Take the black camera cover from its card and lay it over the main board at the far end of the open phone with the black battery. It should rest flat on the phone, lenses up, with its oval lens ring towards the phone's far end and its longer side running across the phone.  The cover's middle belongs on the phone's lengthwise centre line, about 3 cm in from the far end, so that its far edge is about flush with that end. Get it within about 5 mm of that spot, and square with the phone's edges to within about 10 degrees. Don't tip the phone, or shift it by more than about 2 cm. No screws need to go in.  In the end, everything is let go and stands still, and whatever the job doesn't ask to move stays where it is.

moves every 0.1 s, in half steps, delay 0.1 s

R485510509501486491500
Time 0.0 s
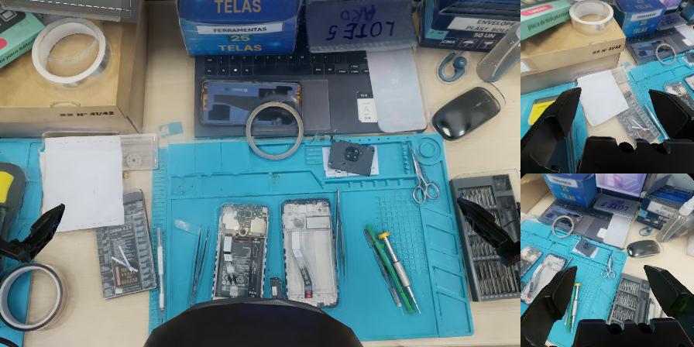C575 R570633281467560572592505538082e576627217 L436635281533557575593497462082e432634221

R471522517502472482500
R462530523503462476500
R462530526505460473500
R464530527505460473500
R464528527505460473500
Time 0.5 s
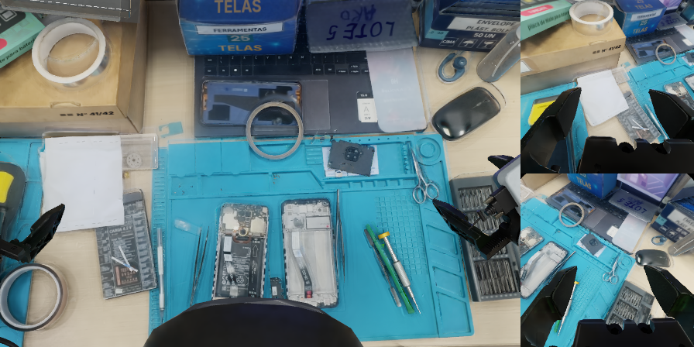C575 R563639285458565563579492561082e577627218 L436635281533557575593497462082e432634221

R465528525505460473500e514480516
R468526525505460470500e514478518
R465526523504458474500
R463526522503458476500
R471528520505460473500
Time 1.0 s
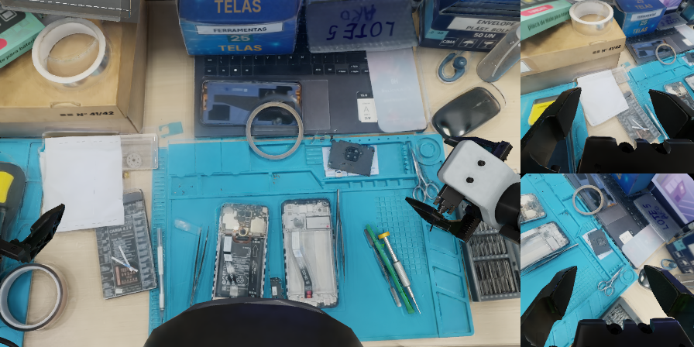C575 R555645290454572551554477581082e578624223 L436635281533557575593497462082e432634221

R474526519505460473500
R474526519505458473500
R477524518505458473500
R478524517504458472500
R479524515504460472500
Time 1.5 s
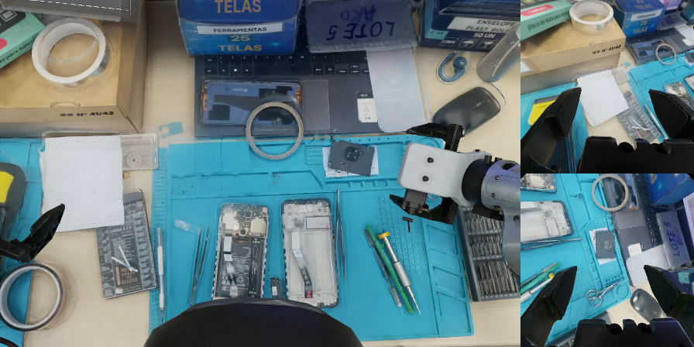C575 R549651294454580539521467592082e579622230 L436635281533557575593497462082e432634221

R479524515504460472500
R482524514505460473500
R483522515505460473500
R484520514504458474500
R483518513504458474500e490484539
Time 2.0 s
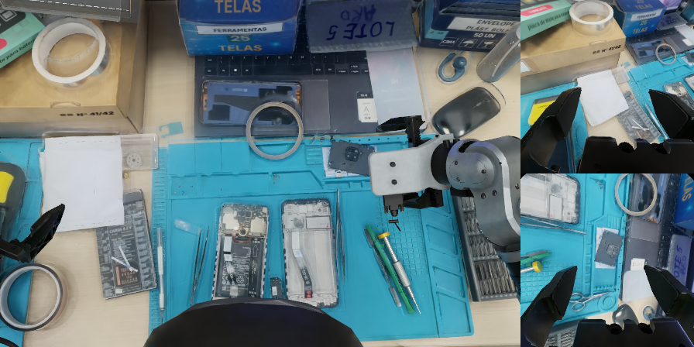C575 R544657296460588527485464592082e577620238 L436635281533557575593497462082e432634221

R484518514505458473500e490482539
R485520512505460473500
R487518513507460474500
R488516511504460474500
R490514512504458474500
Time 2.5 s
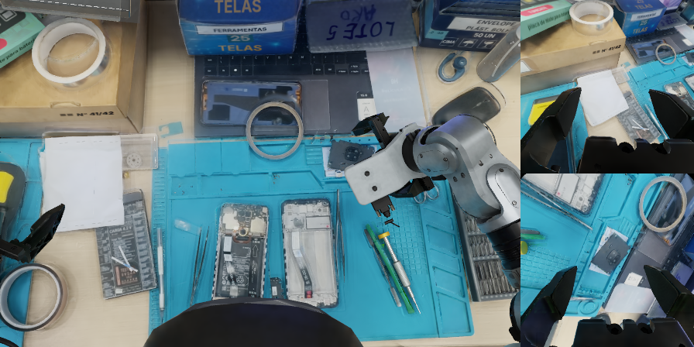C575 R540662298471594518451469581082e574618246 L436635281533557575593497462082e432634221

R490512512505458473500
R494512510505458473500
R493508512507460474500
R494508510506462475500
R495502508503474483500e489480521
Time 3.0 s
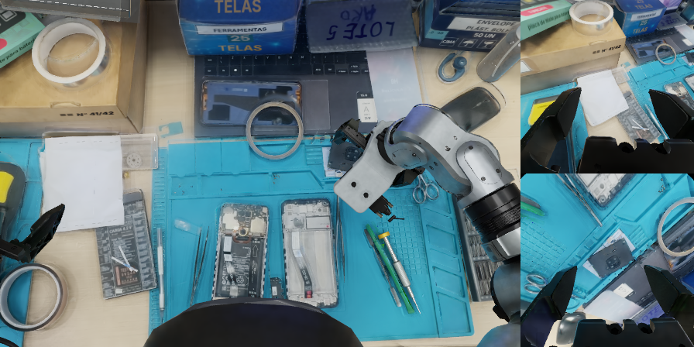C575 R538665299484598513424479561082e569616252 L436635281533557575593497462082e432634221

R496500510504472482500e488478523
R495502511506468480500
R492504509505460477500
R496502510506458475500
R498498511506458475500
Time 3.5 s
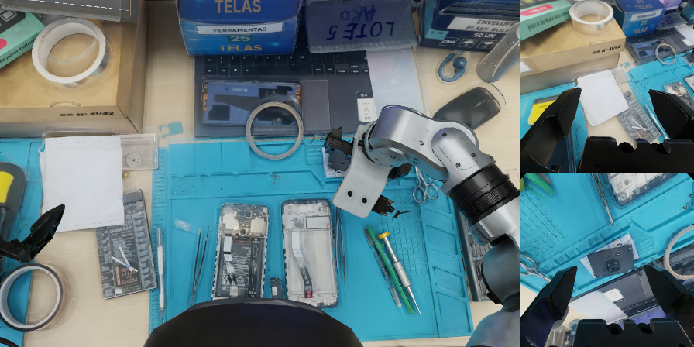C575 R538668299496599512409492540082e566614257 L436635281533557575593497462082e432634221

R498498511506458475500
R498494511505472484500
R499492509505488492500
R496490510506498499500
R495488511
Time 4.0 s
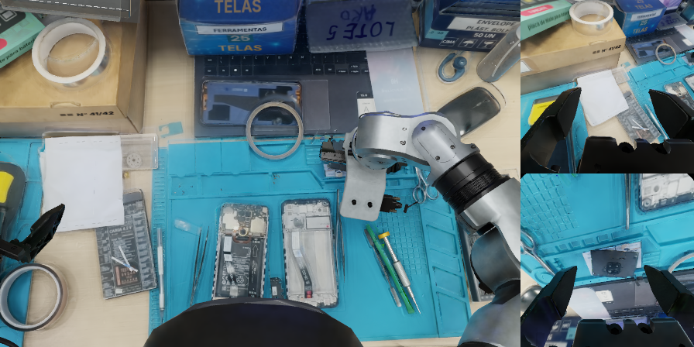C575 R538669299505599513403502523082e564613259 L436635281533557575593497462082e432634221

R495488511
R496490510
R495490508
R496492507
R497494505
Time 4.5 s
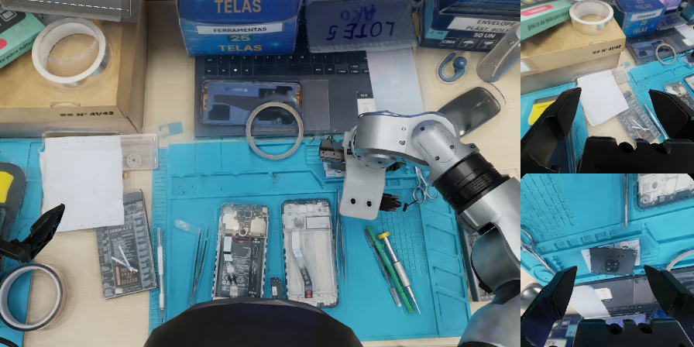C575 R538668300504599515403501522082e564613259 L436635281533557575593497462082e432634221

R498496503
hold
hold
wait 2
R501512503501500503500
R501522506
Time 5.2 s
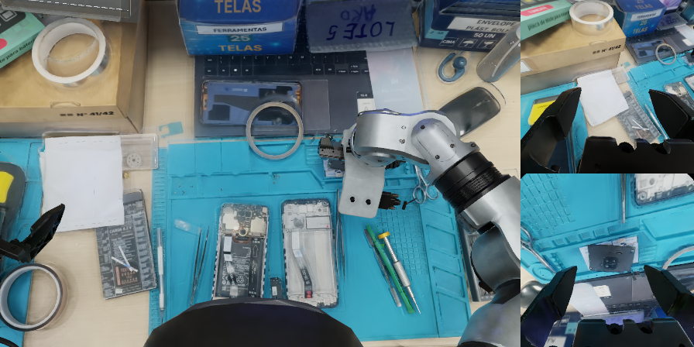C575 R537667301504599516402500522082e563613259 L436635281533557575593497462082e432634221

R503528507500500504500
R503528502
R506526499
R504524498497500501500
R504522498
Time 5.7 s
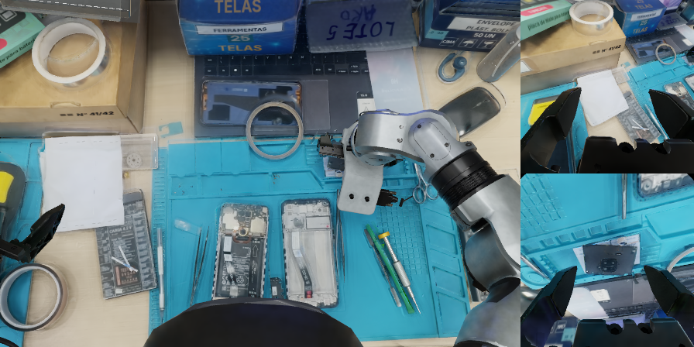C575 R537671303501599517403497522082e562614260 L436635281533557575593497462082e432634221

R504522498499500502500
R504520498
R502520497
R503514495497500501476
R503510495497500501476
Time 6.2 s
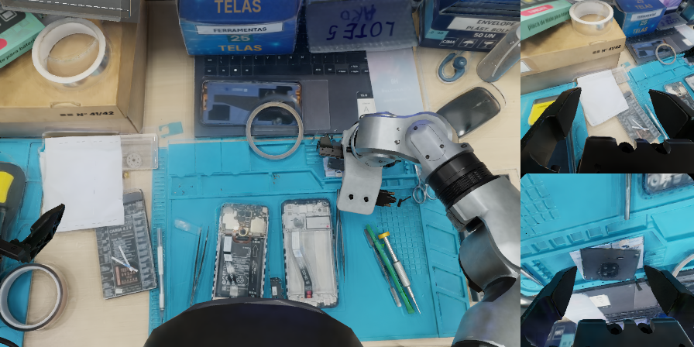C575 R537674303500599517403496522071e561614260 L436635281533557575593497462082e432634221

R501508494497500498487
R501508494496500500491
R501508494497500501491
R500508493497498501491
R499508494
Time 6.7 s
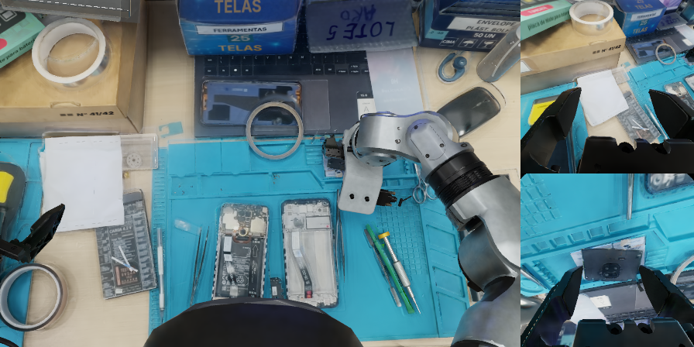C575 R538674303500599517403496522067e561614260 L436635281533557575593497462082e432634221

R501508494
R499508494
R499506494
R500506496
R499506494
R499506494
R499506494
R499506494
R499506494
R499506494
R500506496
R500506496
R496490491
R494472487496498500490
R481458478493496500490
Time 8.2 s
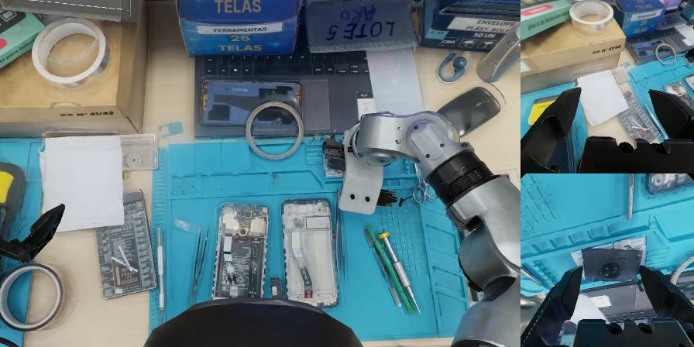C575 R538673303501599517403497522067e561614260 L436635281533557575593497462082e432634221

R465450473490494501490
R444452472492494502490
R433456467493494503490
R444468472493496503490
R442478473495496504490
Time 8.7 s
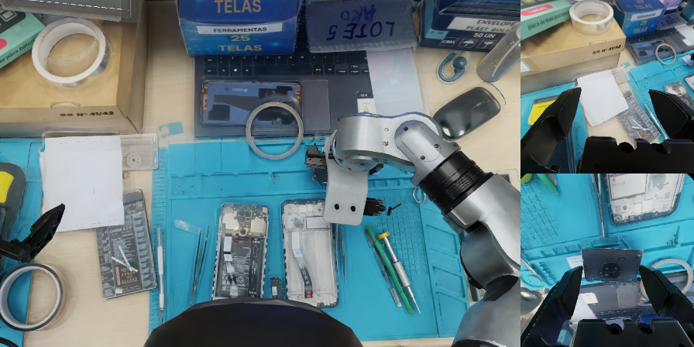C575 R528666295501600509402499517067e560613261 L436635281533557575593497462082e432634221

R435484469493496503490e480488516
R423486461493494503490e474486519
R453492470494498499490
R450502464493498500490
R444500465493498500490
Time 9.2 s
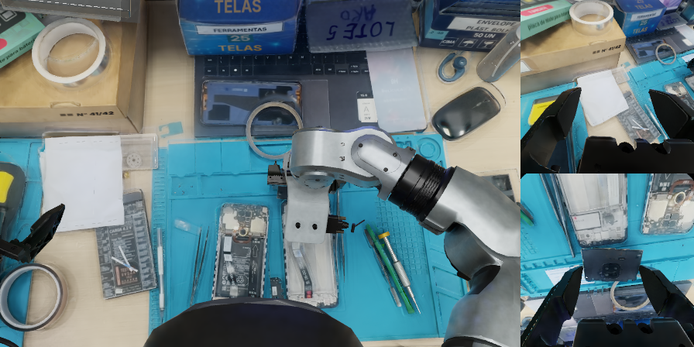C575 R517665289501600505401500515067e556612264 L436635281533557575593497462082e432634221

R430500461494496501490e461492518
R453498473e471480517
R464502475496498500490
R463506472493498500490
R461504476494498501490
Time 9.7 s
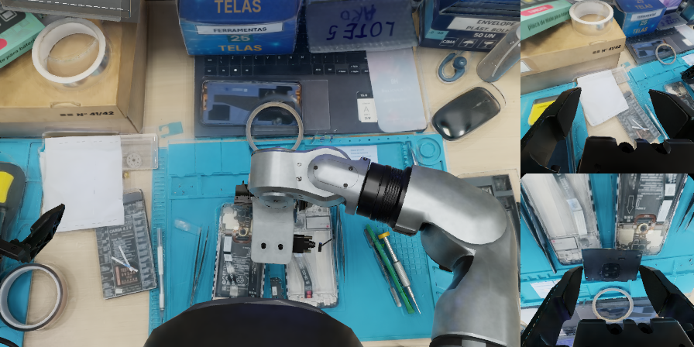C575 R504666281500600501401500511067e549612266 L436635281533557575593497462082e432634221

R471500486e475482510
R478498491498500499490e479474511
R485500490
R487504487
R487500494
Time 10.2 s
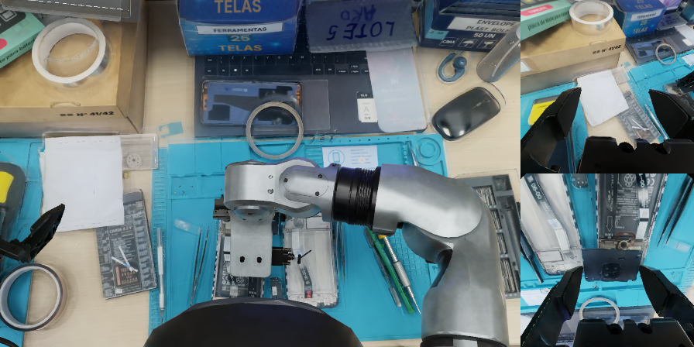C575 R500667279501600499401502510067e544610268 L436635281533557575593497462082e432634221

R485498493499500502490e487482506
R485498493e484478507
R488500493497500501490
R489500491
R492496497
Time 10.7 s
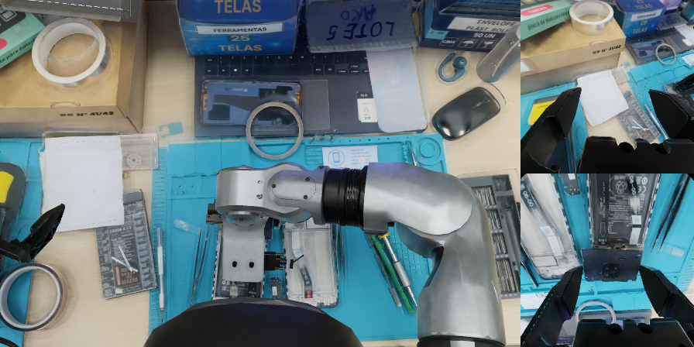C575 R497668277501600498400501509067e542608268 L436635281533557575593497462082e432634221

R496494502
R496494502
R496494502
R496494502
R497494501
R497496501
hold
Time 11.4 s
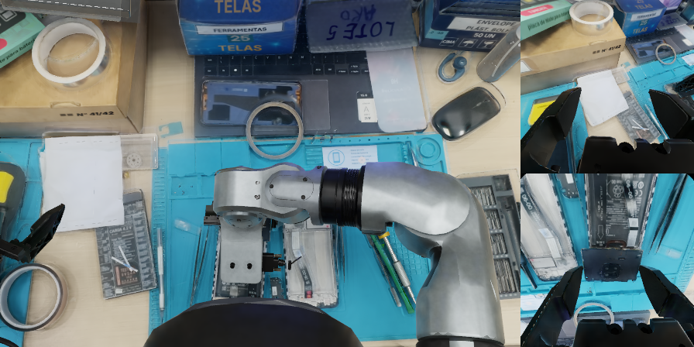C575 R497667277501600498400501510067e541608268 L436635281533557575593497462082e432634221

hold
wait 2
R498508503
R496516507
R497520508498500499490
R501518506
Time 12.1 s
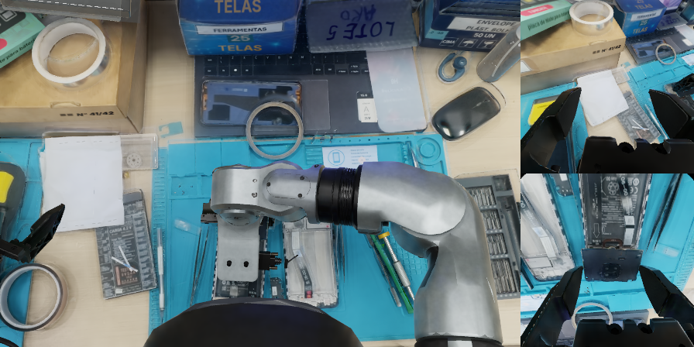C575 R496669278500600498401500510067e540608268 L436635281533557575593497462082e432634221

R502518504
R502518504
R501520503e493500500
R503516502e494496501
R504514500
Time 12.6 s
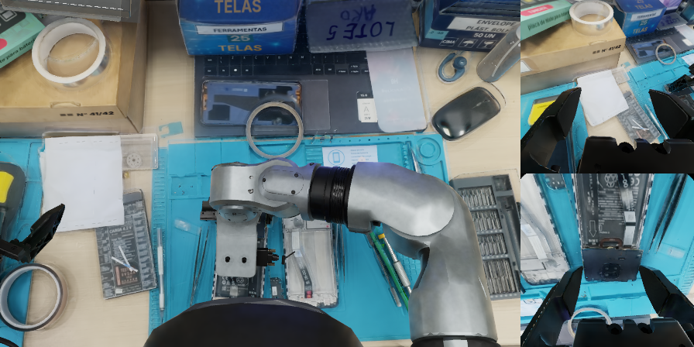C575 R495671279500600498400501510067e539609268 L436635281533557575593497462082e432634221

R504514498
R503510499
R502506497
R502506497
R504506498
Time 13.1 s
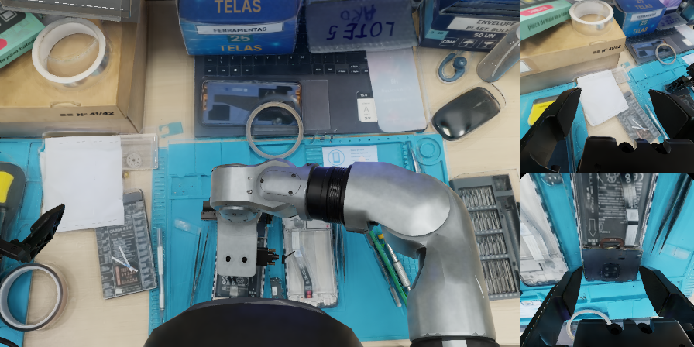C575 R496673279500600498401501510067e538609268 L436635281533557575593497462082e432634221

R504506498
R504504498
R503504499
hold
hold
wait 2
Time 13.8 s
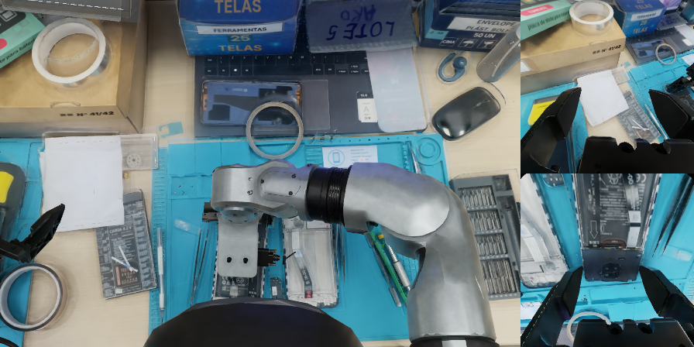C575 R496673279501600497401501510067e538609268 L436635281533557575593497462082e432634221

R500500500499500502515
R500500500499500502515
R500500500500500500510
hold
hold
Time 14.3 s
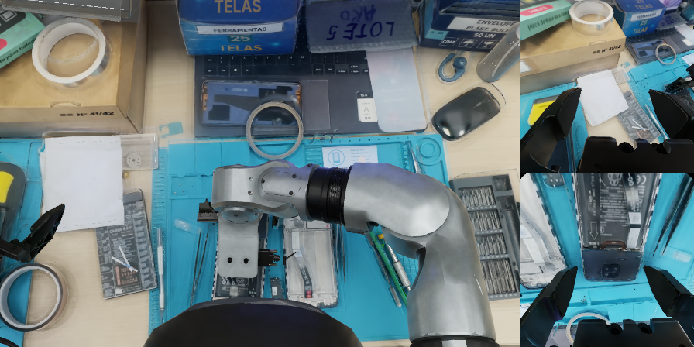C575 R496673279500600497400501510081e539608268 L436635281533557575593497462082e432634221

hold
R500482500
R500464500
R498438499
R494422494
R496426495
R495438492
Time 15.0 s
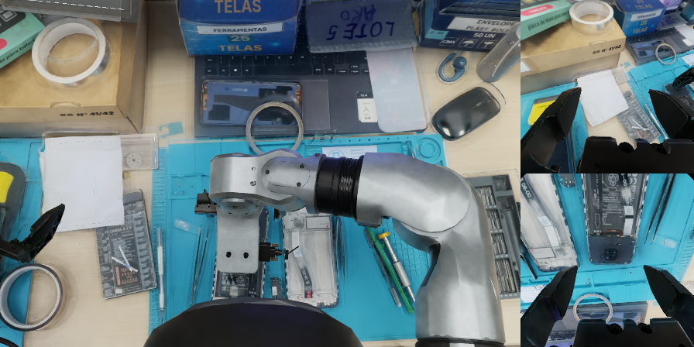C575 R496661280501600499401501510081e540604269 L436635281533557575593497462082e432634221

R497464493e502468501
R497482493e499478502
R500498493
R499500494
hold
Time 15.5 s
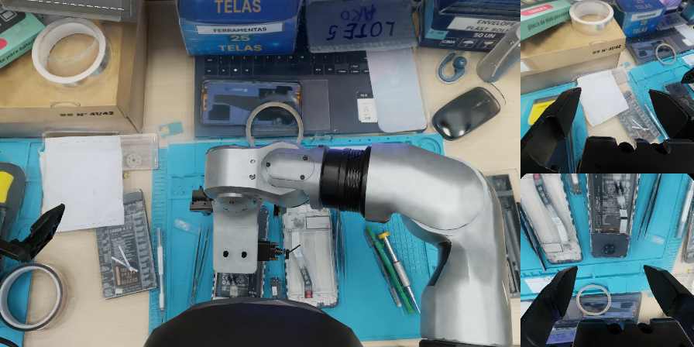C575 R496657279501600498401501510081e541599270 L436635281533557575593497462082e432634221

hold
hold
hold
hold
hold
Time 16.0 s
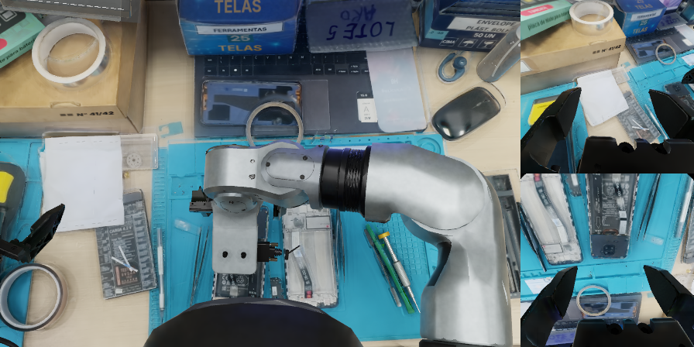C575 R496657279501600497401501510081e541599270 L436635281533557575593497462082e432634221

hold
hold
hold
hold
hold
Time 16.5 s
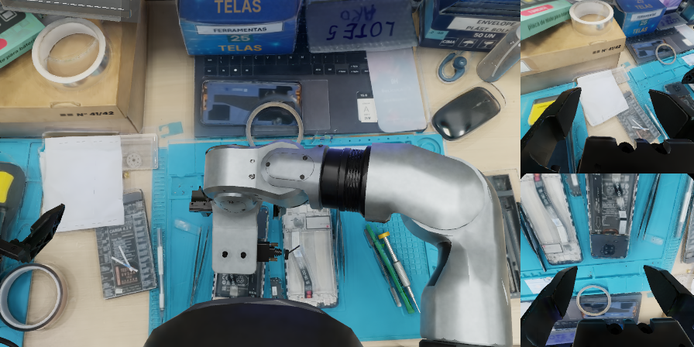C575 R496657279501600497401501510081e541599270 L436635281533557575593497462082e432634221

hold
hold
hold
hold
hold
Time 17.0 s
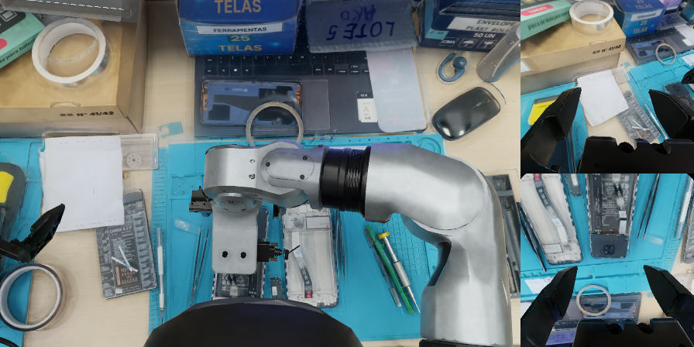C575 R496657279501600497401501510081e541599270 L435635281533557575593497462082e432634221

done
